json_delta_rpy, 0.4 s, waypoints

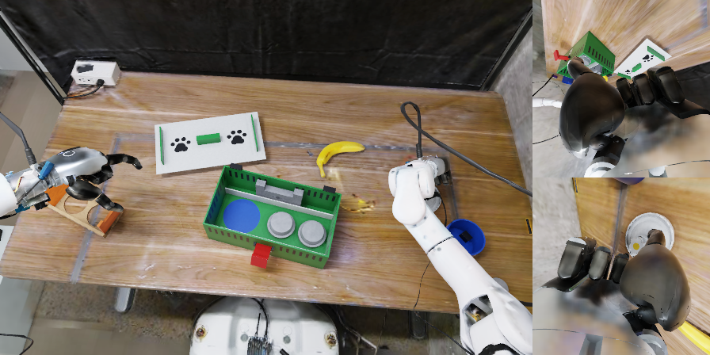R 598 -437 55, -25 -43 -87, -86 51 0, 59, tips -34 -128 242, -32 -200 243, -7 -144 142, 13 -146 137, 32 -150 128. L 472 330 250, -9 -50 -86, 98 -18 1, 92, tips -46 118 232, -48 227 233, -12 153 144, 5 159 133, 24 162 123. Camera 111 -8 1038, 46 2 -89, 5 -100 0

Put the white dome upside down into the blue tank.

{"right": {"position": {"x": -0.6, "y": 0.0, "z": -21.5}, "rotation": {"roll": 0.0, "pitch": 0.1, "yaw": 0.0}, "grip": 0.61, "index": {"index_x": 0.0, "index_y": -0.1, "index_z": 0.0}}, "left": {"position": {"x": 0.1, "y": 0.1, "z": 0.1}, "grip": 1.00, "thumb": {"thumb_x": 0.0, "thumb_y": 0.2, "thumb_z": 0.1}, "index": {"index_x": 0.2, "index_y": -0.5, "index_z": 0.1}}}
